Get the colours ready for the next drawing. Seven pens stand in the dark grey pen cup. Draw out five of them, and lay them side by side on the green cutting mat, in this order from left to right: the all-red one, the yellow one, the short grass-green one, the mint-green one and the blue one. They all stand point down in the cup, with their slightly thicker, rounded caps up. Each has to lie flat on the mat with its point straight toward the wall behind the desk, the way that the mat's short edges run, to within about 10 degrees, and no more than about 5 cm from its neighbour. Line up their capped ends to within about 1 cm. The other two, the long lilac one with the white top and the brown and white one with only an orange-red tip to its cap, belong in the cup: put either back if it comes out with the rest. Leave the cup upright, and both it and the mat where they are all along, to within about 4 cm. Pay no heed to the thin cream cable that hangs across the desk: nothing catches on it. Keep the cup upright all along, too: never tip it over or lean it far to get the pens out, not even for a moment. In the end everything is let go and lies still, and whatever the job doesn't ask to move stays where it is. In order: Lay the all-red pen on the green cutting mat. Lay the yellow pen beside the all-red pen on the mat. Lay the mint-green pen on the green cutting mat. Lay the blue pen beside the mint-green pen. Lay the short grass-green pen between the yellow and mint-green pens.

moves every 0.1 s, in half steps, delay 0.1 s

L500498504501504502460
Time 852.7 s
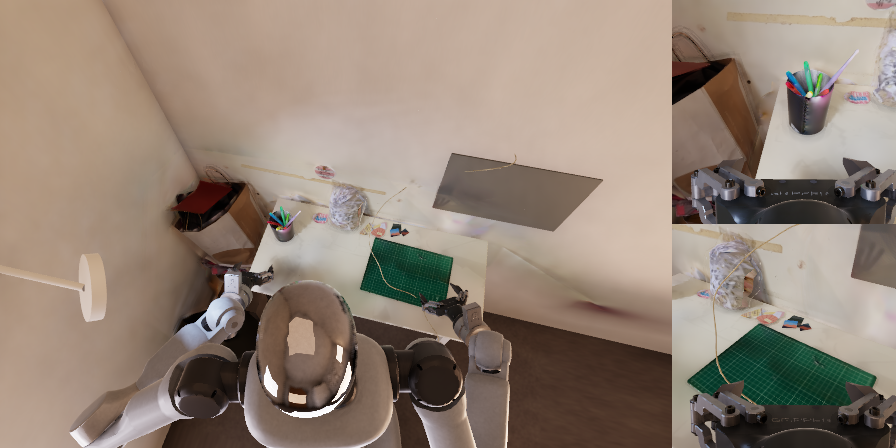C560 R570792361476558578596501529103e567751216 L428795385509561579599500489102e360745259

L499498510500510504460
L492494523501522511460e445422550
L490490533503530514460e434394568
L487490539503536519460
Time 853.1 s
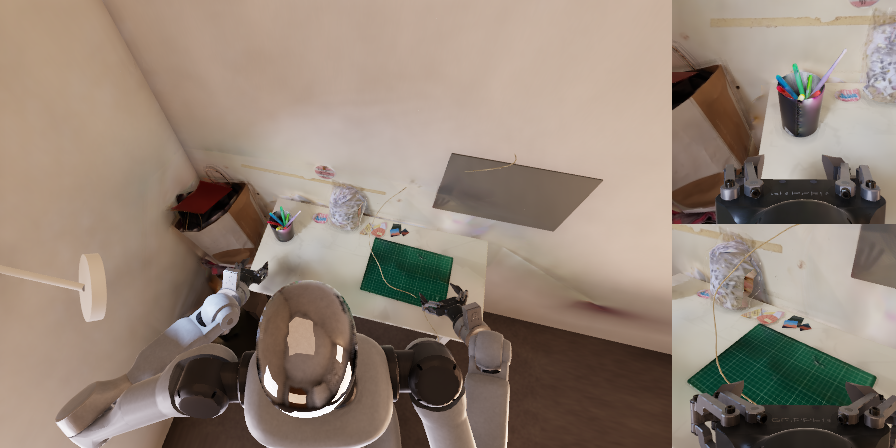C560 R570792361476558578596501529103e567751216 L428794389517561578596506474050e354735265

L489494538503540519467
L483492544503538519482e473420551
L481492545503536519493e484442545
L484492541503536519500
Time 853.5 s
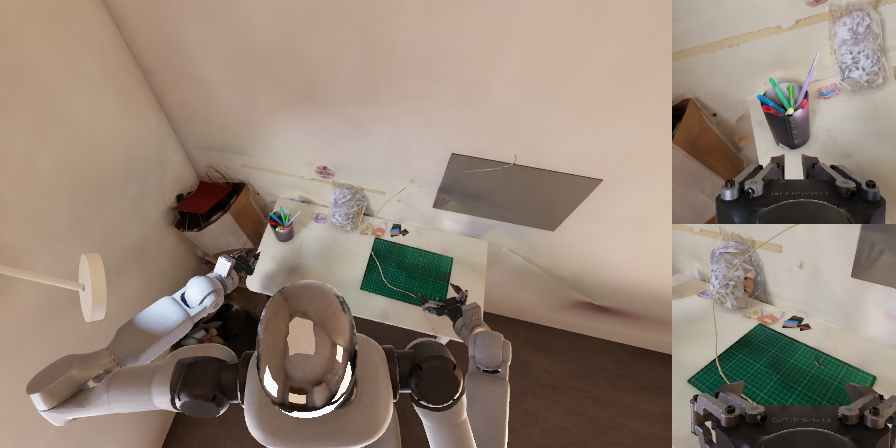C560 R570792361476558578596501529103e567751216 L428792397532562572583519447017e347721275

L484496538502532517500
L484496538503530514500
L488496536502530512500
L486496537503530514500
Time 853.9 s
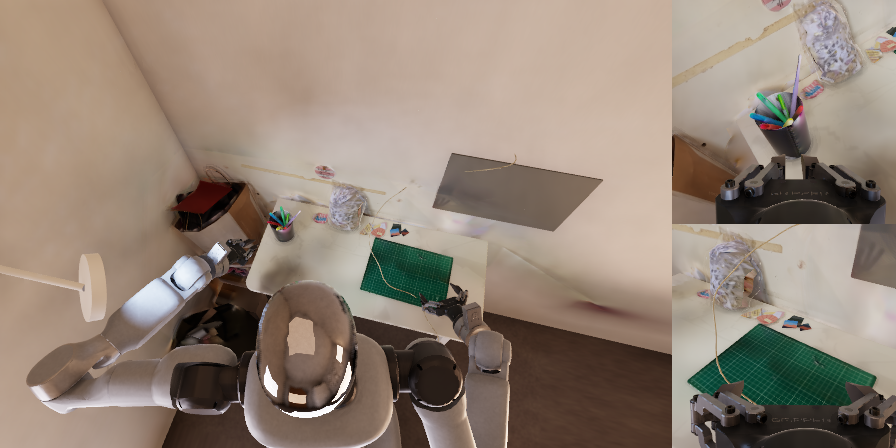C560 R570792361476558578596501529103e567751216 L427791403542565563564528429017e347722281

L489496538503528514500
L489498538503530514500
L492496539503532514500
L490500544501534515500
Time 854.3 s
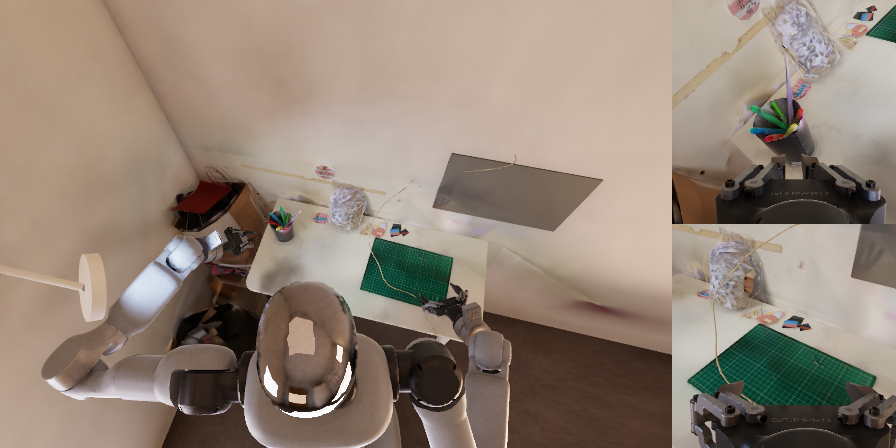C560 R570792361476558578596501529103e567751216 L426790410549569554542536417017e350729289

L493504545502536517500
L492510548502538517500
L494514547502540517500
L495518541502536517500
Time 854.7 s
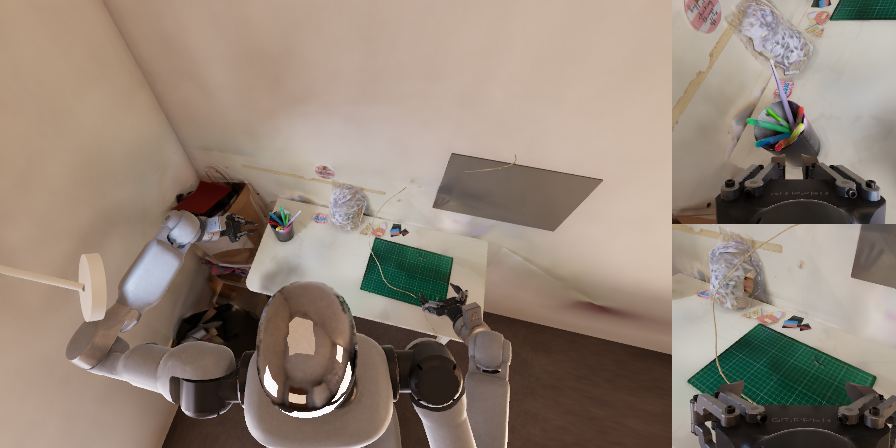C560 R570792361476558578596501529103e567751216 L426791417554574541514540410017e354735301

L497520536501530515500
L500518525501524511500
L499516519500520509500
L497512511501512506500
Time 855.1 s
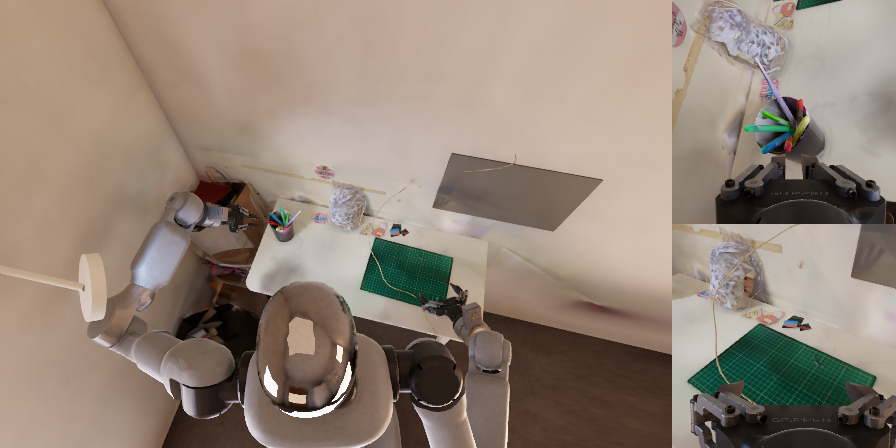C560 R570792361476558578596501529103e567751216 L427795423554579530488542410017e360738313

L500508509502506504500
L497506504
Le499492507
hold
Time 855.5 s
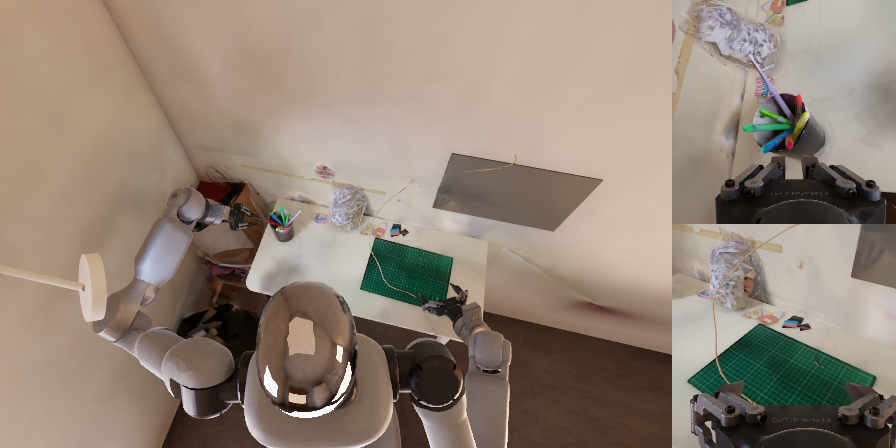C560 R570792361476558578596501529103e567751216 L427796424554579529485543411017e362738316

hold
hold
hold
L507506505496498497500
L515514510493496495500
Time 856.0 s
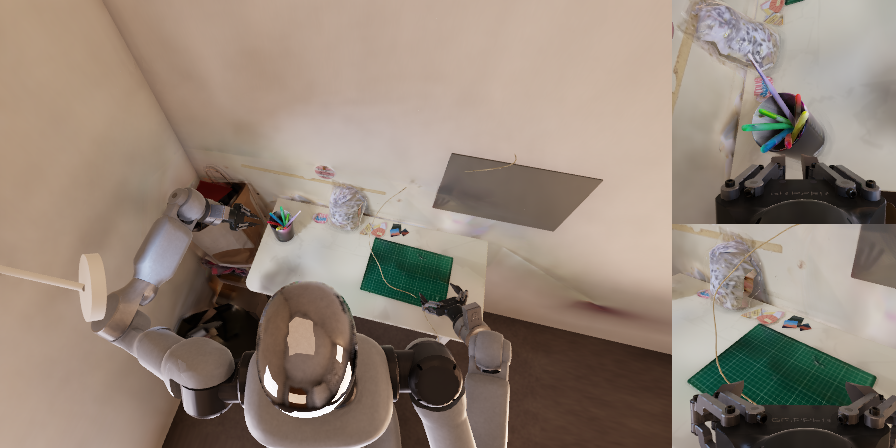C560 R570792361476558578596501529103e567751216 L427796424554579529485542411017e362738316

L522524511489494492500
L522528511489492492500
L518526508494494497500
L515522508
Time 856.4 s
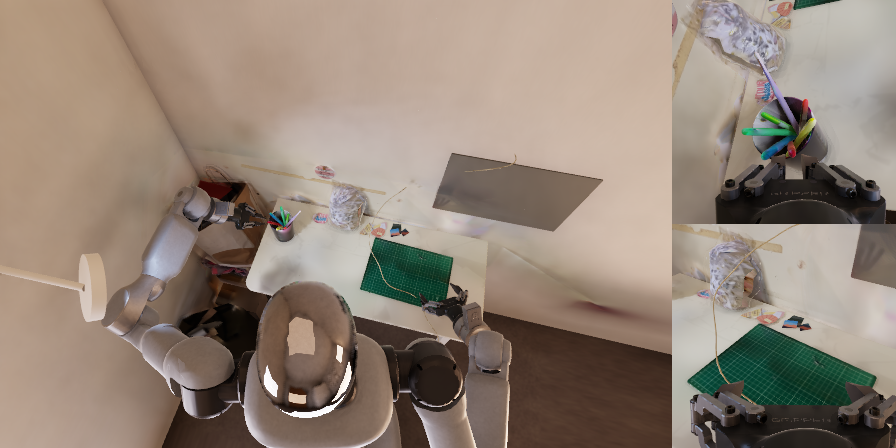C560 R570792361476558578596501529103e567751216 L432801427556578526491537408017e365740320

L509516504
L505514502
L500508500500500500484
L501506497498500501484e496492502
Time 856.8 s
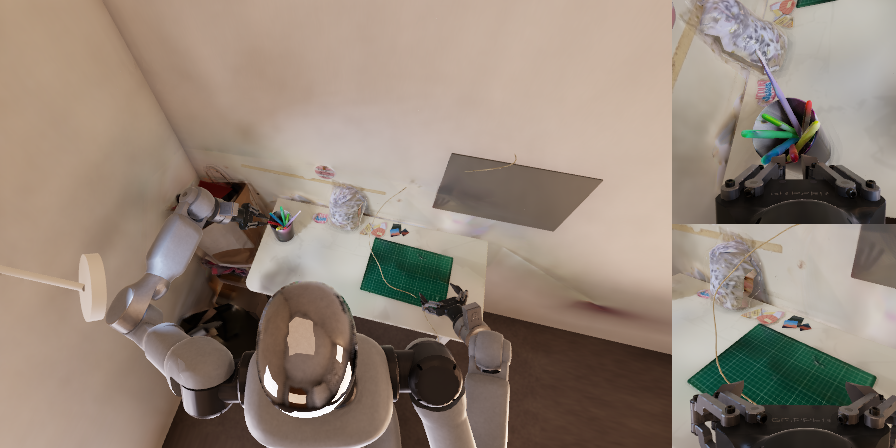C560 R570792361476558578596501529103e567751216 L433802428556578527492537408013e366741321

L499504498498500501491e496492502
L499504498
L499504498
hold
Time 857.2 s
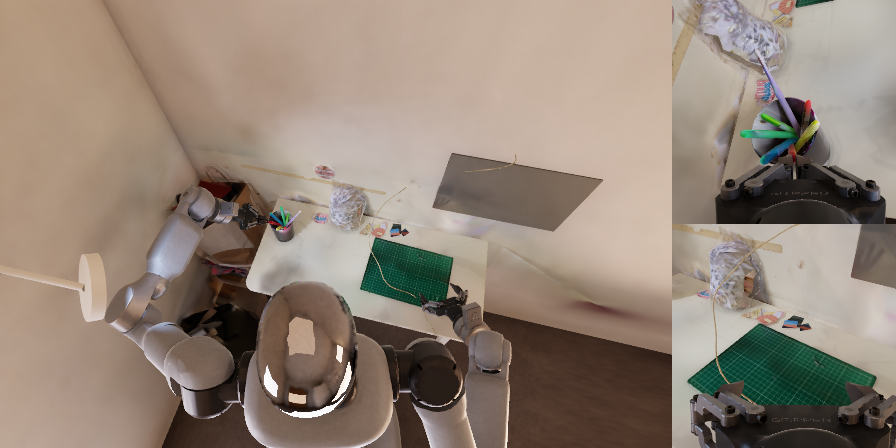C560 R570792361476558578596501529103e567751216 L433803428556578526491537408004e366740321

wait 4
L494490497
L489478492
L474450487
L469426485
L461406487
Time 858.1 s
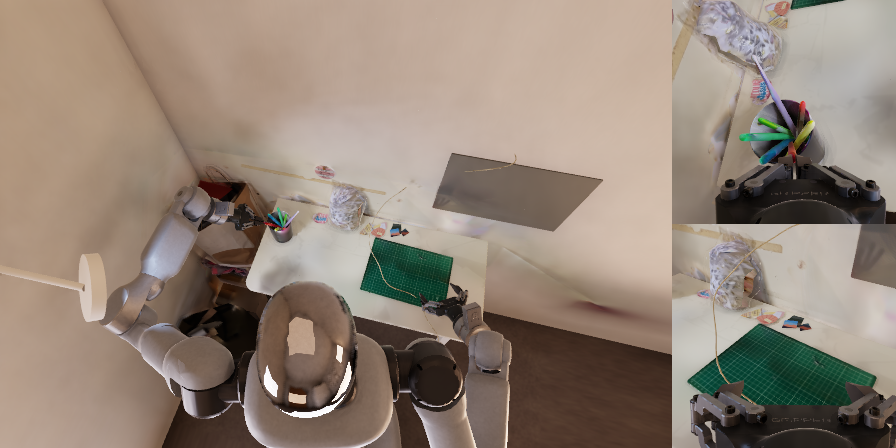C560 R570792361476558578596501529103e567751216 L428796424556579525491535407004e363736319

L463400482
L467394486e469446480
L474392489e473444488
L499400489506506503497
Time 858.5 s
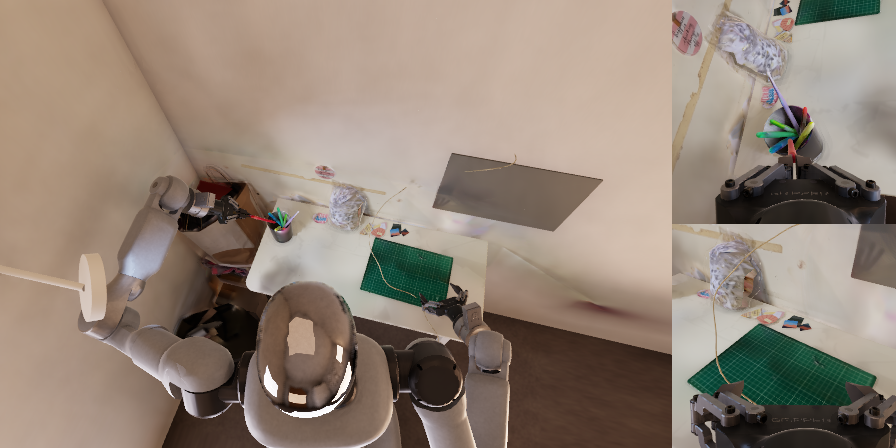C560 R570792361476558578596501529103e567751216 L421776421556579525492536407004e357728316

L521406489511510508497
L567424484519520515497
L595440482528528521497
L625468475531536524497e509478529
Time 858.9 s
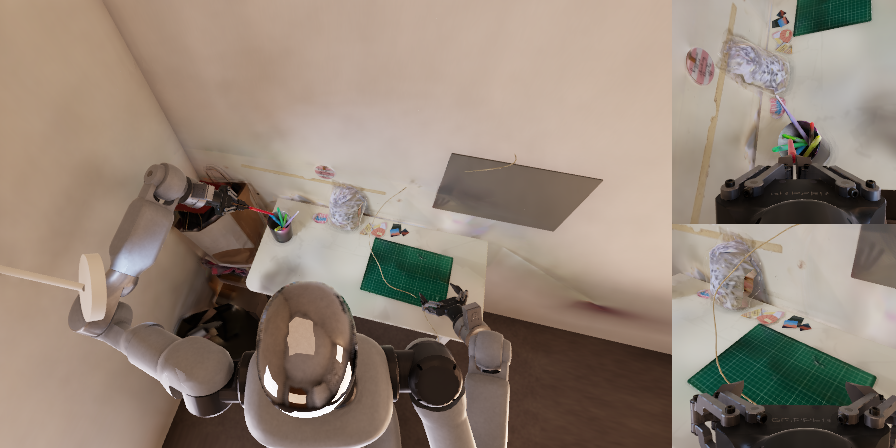C560 R570792361476558578596501529103e567751216 L427763419551581528480543412004e356723317

L632484474531536524497e513478536
L629502469530536527497
L630510470530536527497
L627520470530536525497
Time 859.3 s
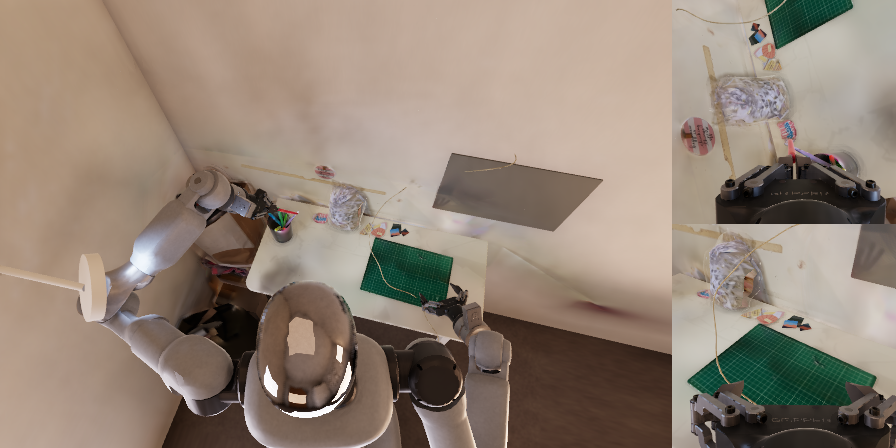C560 R570792361476558578596501529103e567751216 L455763414541584535448554434004e362722327

L628522471529536523497
L623530472528534526497e551494565
L622534470530534525497e560488568
L618540470530534525497
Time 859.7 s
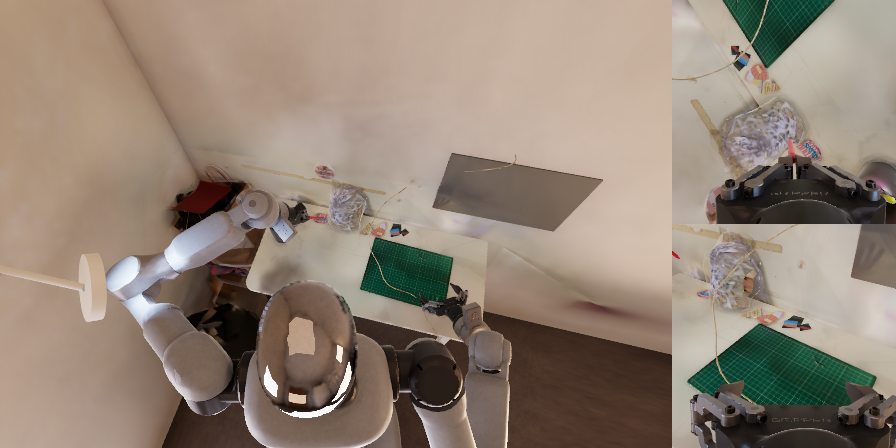C560 R570792361476558578596501529103e567751216 L479770410535583544425553460004e373723340

L615546469528534526497
L611550469528534526497
L609554470528534526497
L605560470525534525497e594490556
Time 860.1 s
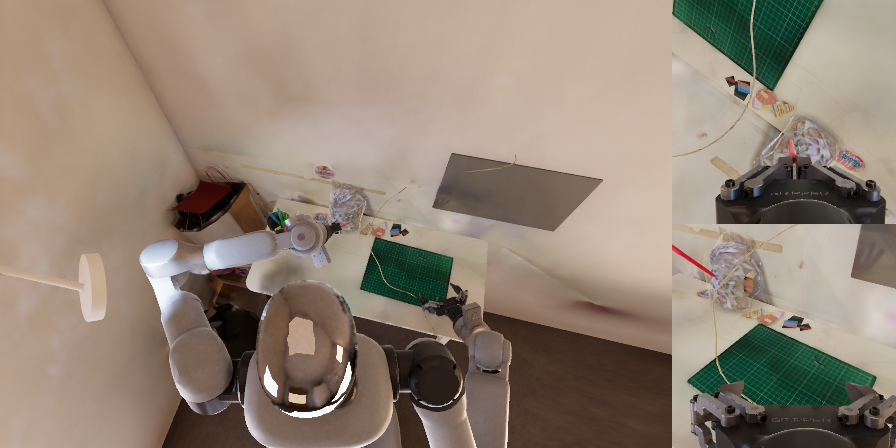C560 R570792361476558578596501529103e567751216 L502781404531578554410542491004e391724352

L599564473526532527497e601486552
L586566478528530526497
L577570474524528523497
L557570476519522519497
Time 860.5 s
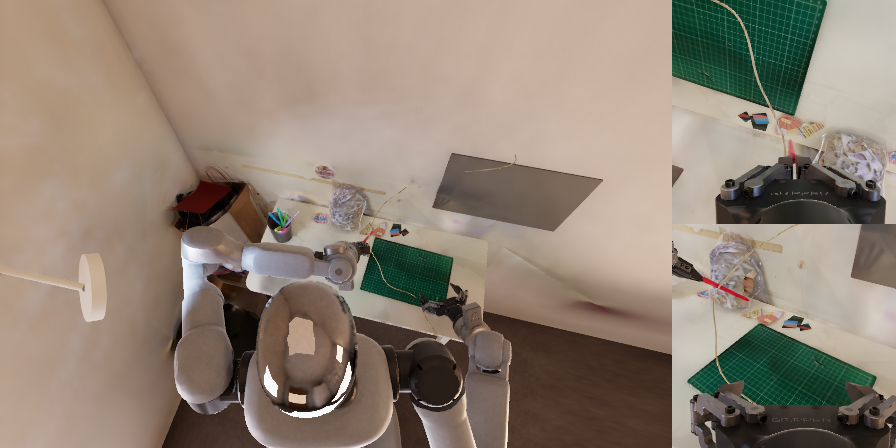C560 R570792361476558578596501529103e567751216 L521794399530573562405524519004e409725360

L546570475515518515497
L525564479509510509497
L514558479505506504497
L504550475
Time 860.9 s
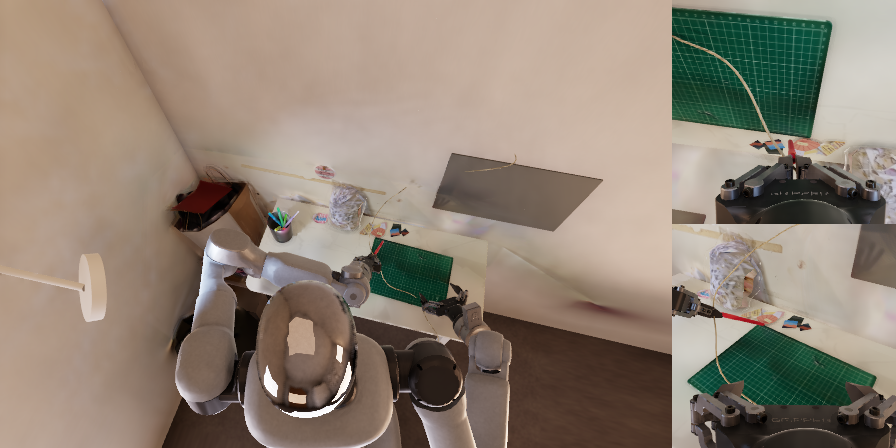C560 R570792361476558578596501529103e567751216 L527806395530570565405515528004e419729361

L501546468
L499546464
L497550465
L499552469e502548478
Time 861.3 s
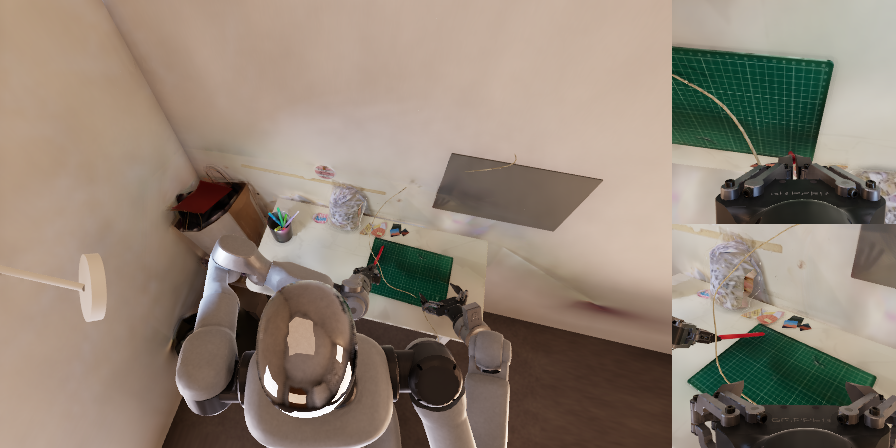C560 R570792361476558578596501529103e567751216 L527815389531569565405514529004e421735359

L500552470e502554474
L501550477
L501542486
L502530492
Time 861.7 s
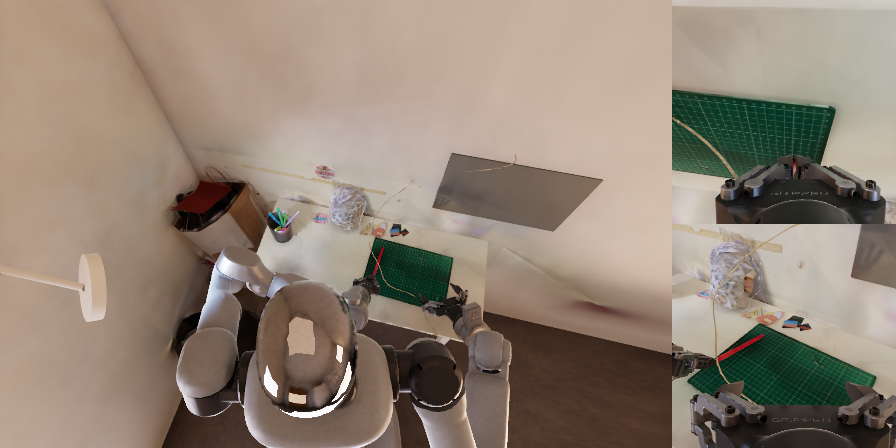C560 R570792361476558578596501529103e567751216 L527826383531569565405514529004e422744355

L501520493e495530482
L501508497e494524485
hold
L502498504
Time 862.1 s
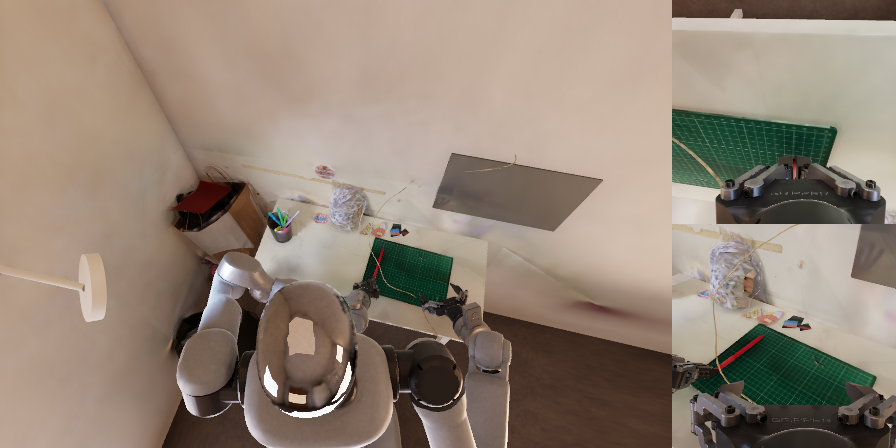C560 R570792361476558578596501529103e567751216 L527829382531570565406514530004e422747353

hold
hold
hold
hold
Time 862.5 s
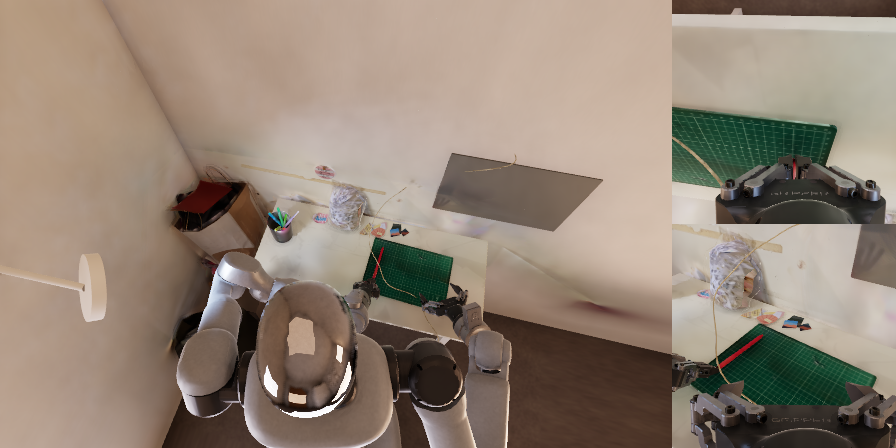C560 R570792361476558578596501529103e567751216 L527829383531570565405514529004e422747353

hold
L502498499500500500514
L500498500500500500513
L495486496498500501510
L489474492e483504493
L470440498496494500500e462492498
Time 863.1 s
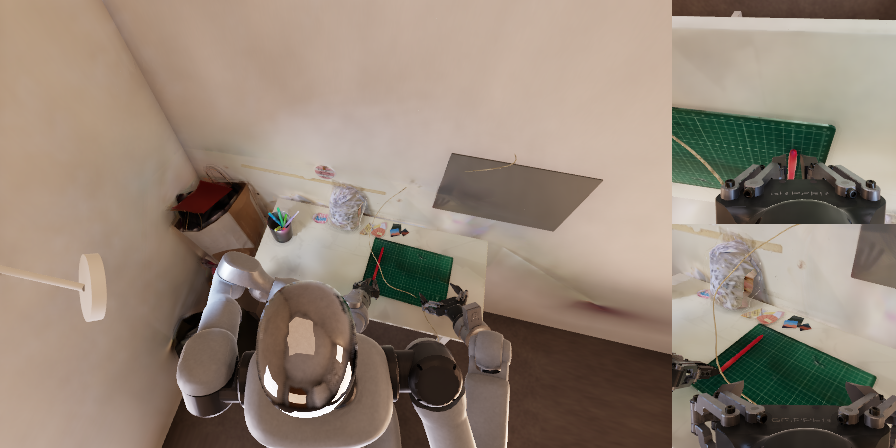C560 R570792361476558578596501529103e567751216 L526826382530570564405514529015e419746353

L450420495488488500500
L433404511486488499500
L418404524486486499500
L403412539486484499500
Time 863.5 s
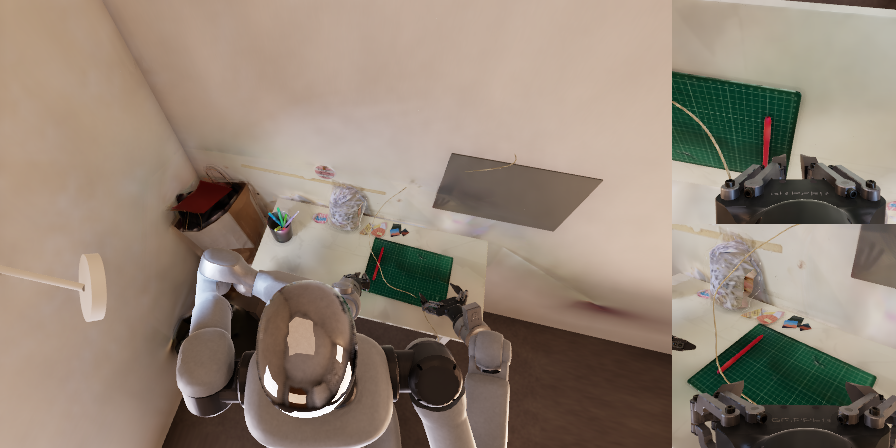C560 R570792361476558578596501529103e567751216 L511811384522578559403515517015e407739354

L403420539483486498500
L396428547484484500500e411414491
L396432552486484499500e417408486
L391440559487484500500
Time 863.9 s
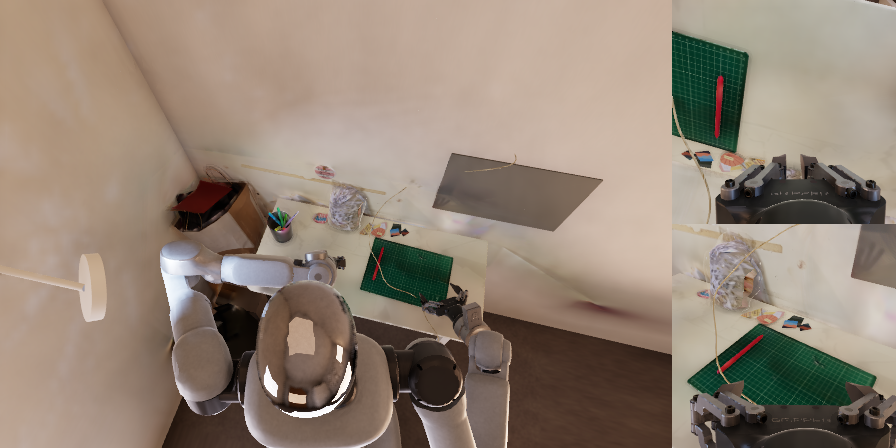C560 R570792361476558578596501529103e567751216 L490797393517585550402517504015e389726351

L388448558487484500500
L387456564485482501500
L384462568485482501500e444440464
L382474571485482501500e452444467
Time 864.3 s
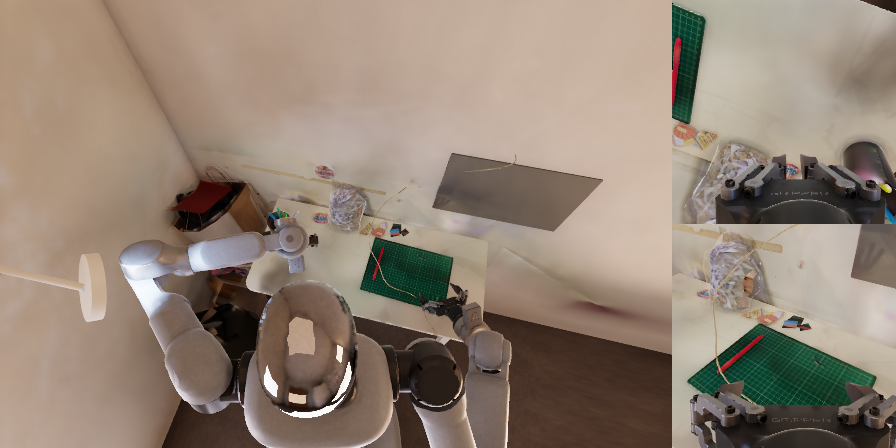C560 R570792361476558578596501529103e567751216 L467789403511591540402516491015e375715344

L377484571485480501500
L391502564485482501500
L405508561488484502500
L430520547491488500500
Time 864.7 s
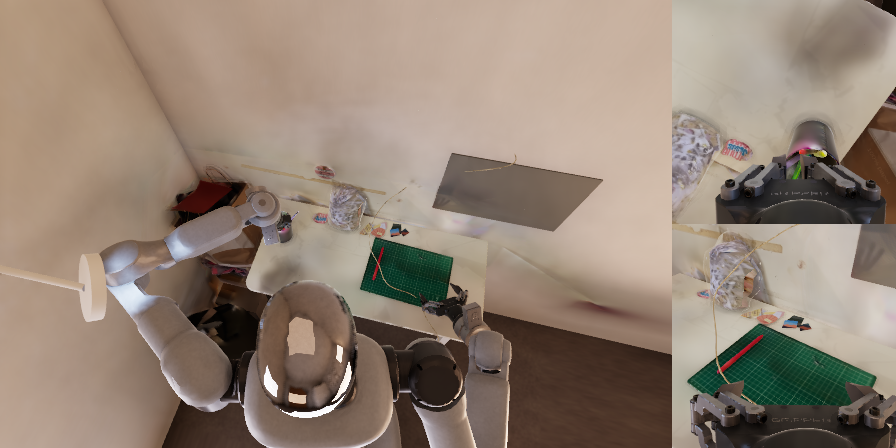C560 R570792361476558578596501529103e567751216 L446789415506595530403513479015e369708340

L446528539494490501500
L466526521494492501500e504488507
L479520511496494500500e504482507
L489504508
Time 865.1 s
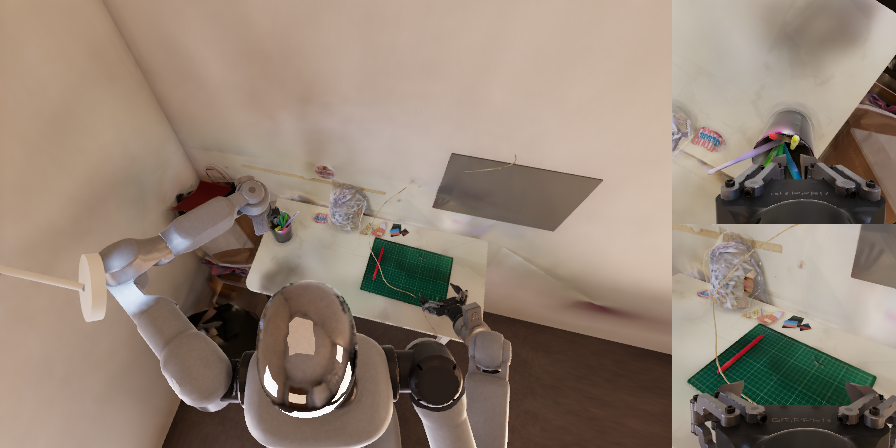C560 R570792361476558578596501529103e567751216 L439793420505596527404513474015e369708340

L493502504
hold
hold
L499506498497504504500
L502512495496508505500
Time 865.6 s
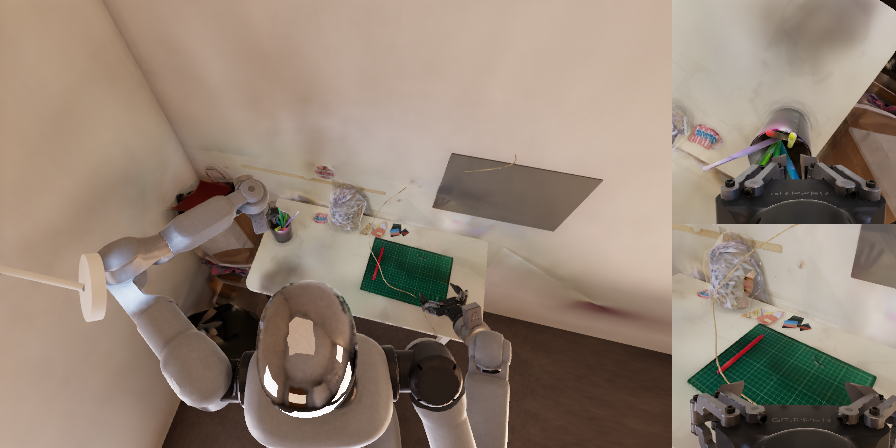C560 R570792361476558578596501529103e567751216 L438794420505597526404512474015e370707340

L502520492492514507500
L502526492491516509500
L500530496493512508500
L499532498494510506500e518492516
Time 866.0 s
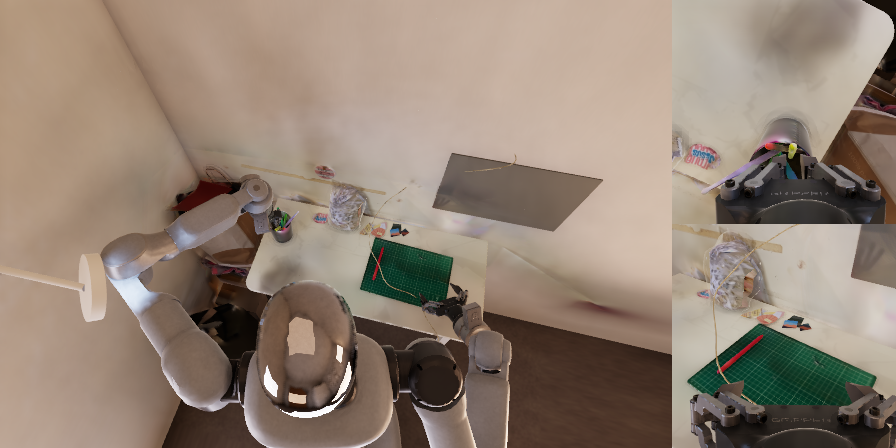C560 R570792361476558578596501529103e567751216 L440797419503598521402507483015e372707343

L496532502497506504500e513490511
L496524505
L497516504
L498512501
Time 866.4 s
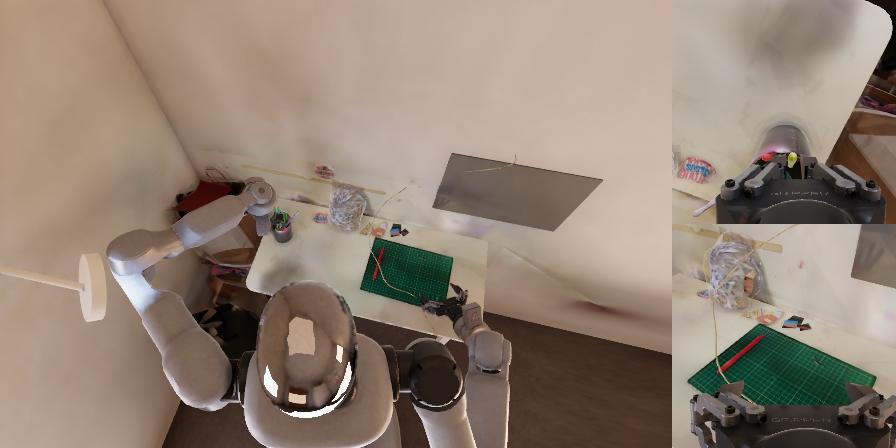C560 R570792361476558578596501529103e567751216 L440803419502598519401504486015e374706345

L498506501498500501485
L496504502498498501485
L498502501500498500492
hold
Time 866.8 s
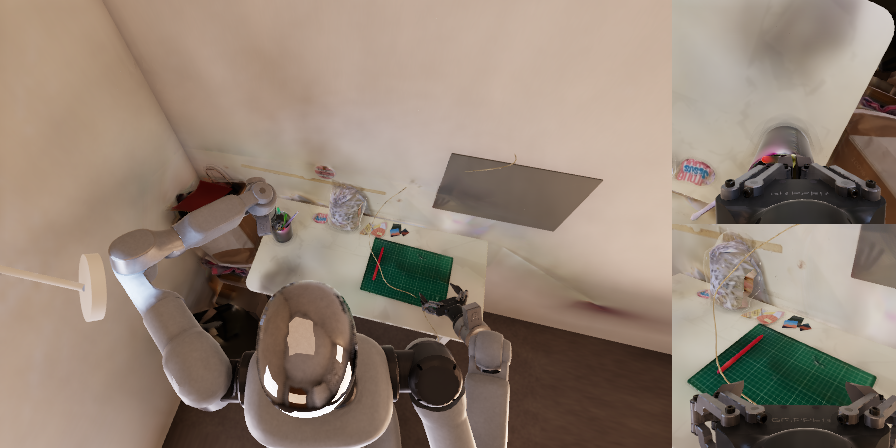C560 R570792361476558578596501529103e567751216 L440804419502598519401504486005e375707345

hold
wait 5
L499488494
L500476487
L504450475
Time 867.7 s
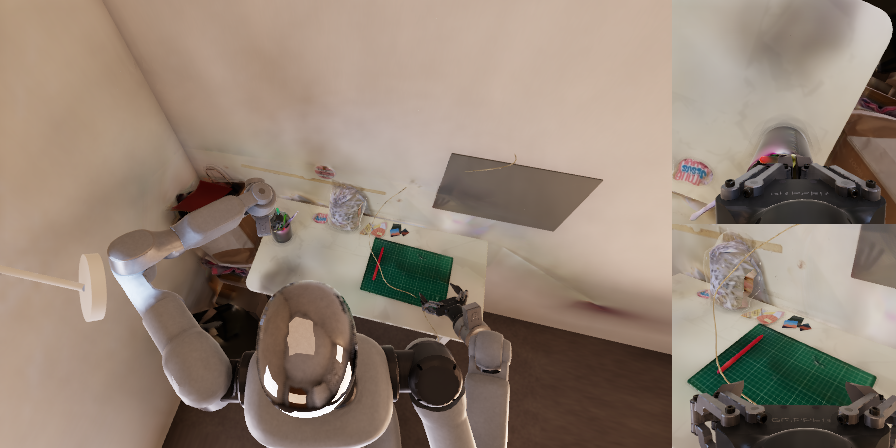C560 R570792361476558578596501529103e567751216 L439803418501598519401504485005e374706344

L510430465
L512414459
L512408455e481442478
L510402460e484434479
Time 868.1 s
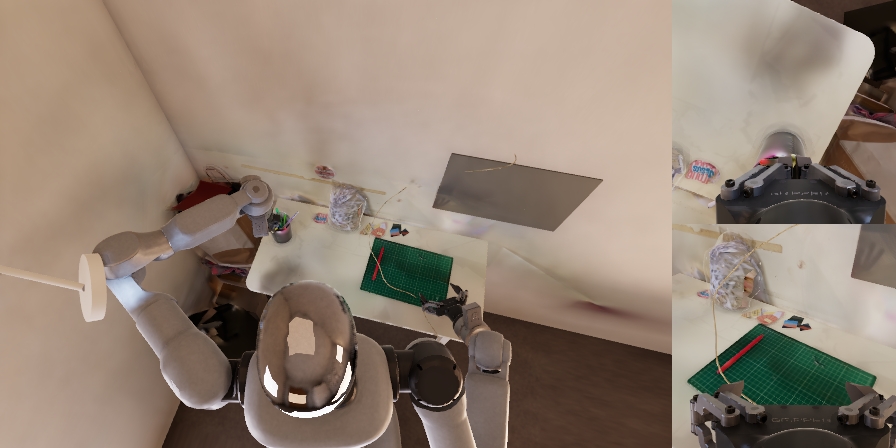C560 R570792361476558578596501529103e567751216 L440787409502598518401504484005e369699340

L507402467
L521418475503504501496
L538430482506504499496
L581462477512508493496e520454512
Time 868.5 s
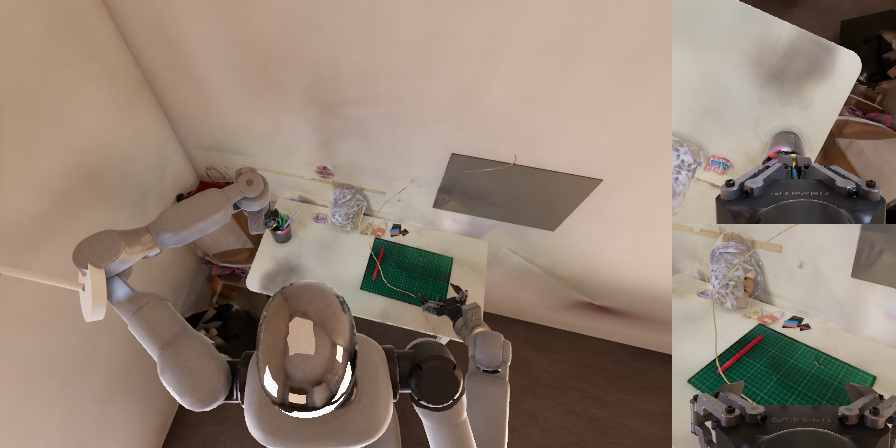C560 R570792361476558578596501529103e567751216 L442772404501598519401504485005e368690338

L614488475518512490496e531460524
L623516467519516492496
L624528469519514492496
L624540469519514492496
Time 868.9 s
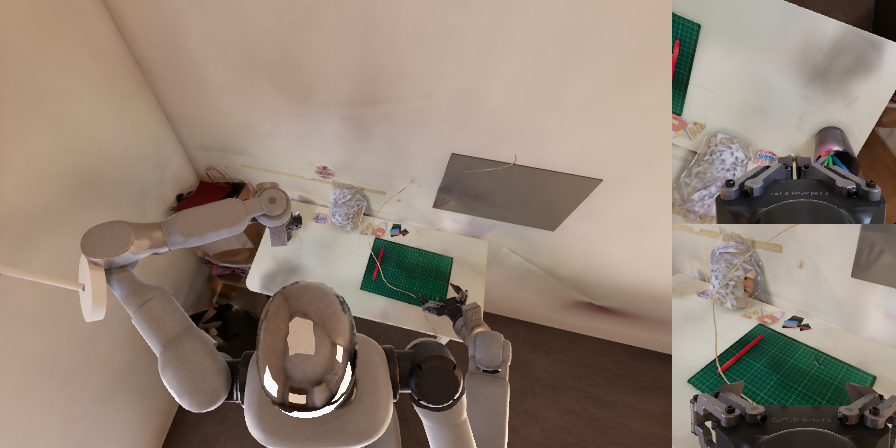C560 R570792361476558578596501529103e567751216 L467772400510594533401513494005e376686345

L622544470518514490496
L619550467518514490496
L618554470518514490496
L615562469518514490496
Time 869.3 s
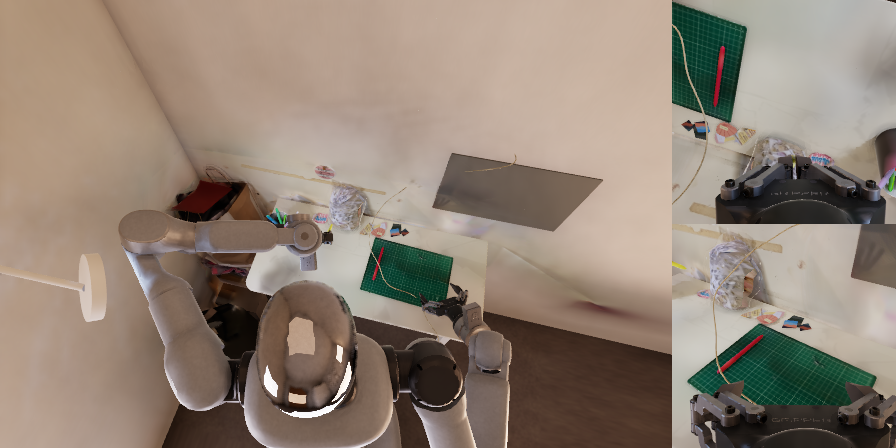C560 R570792361476558578596501529103e567751216 L492781395520587546402520506005e391693355

L610566472519512492496
L605572470517512493496
L602576474518512490496
L589580479516512491496
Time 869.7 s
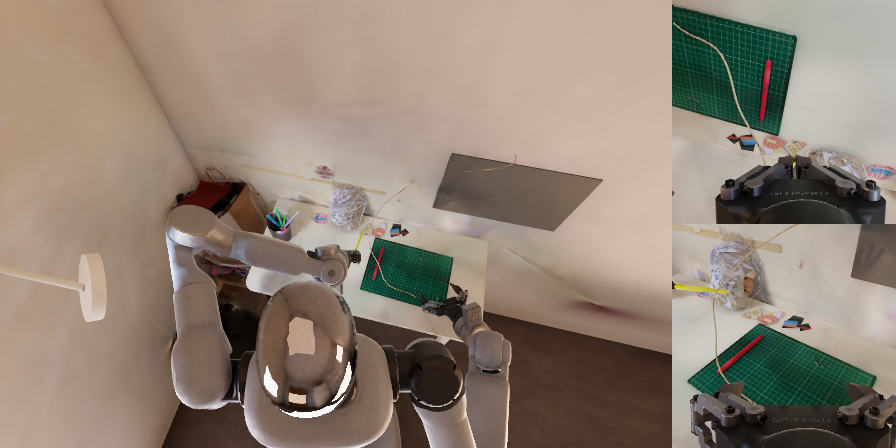C560 R570792361476558578596501529103e567751216 L515794390531577556405525517005e409704363

L577584479515510494496
L559578486515508494496e546606493
L543578483511506496496e524614482
L524574485505502497496
